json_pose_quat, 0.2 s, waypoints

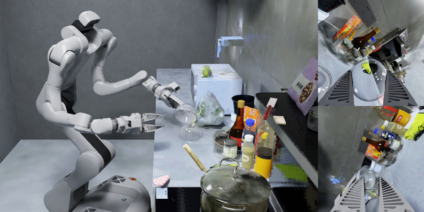R 475 -122 184, 72 69 -9, 20 -33 -92, 39. L 538 71 187, 81 -55 -21, -18 -57 81, 96. Camera 1023 -1664 864, -32 88 -34, 94 34 0
{"right": {"position": [0.475, -0.122, 0.184], "rotation": [0.558, -0.721, 0.153, -0.381], "gripper": 0.039}, "left": {"position": [0.538, 0.071, 0.187], "rotation": [0.443, 0.764, 0.144, 0.446], "gripper": 0.096}}

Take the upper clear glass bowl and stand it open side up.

{"right": {"position": [0.482, -0.101, 0.178], "rotation": [0.605, -0.696, 0.199, -0.331], "gripper": 0.040}, "left": {"position": [0.537, 0.059, 0.199], "rotation": [0.506, 0.724, 0.166, 0.438], "gripper": 0.056}}
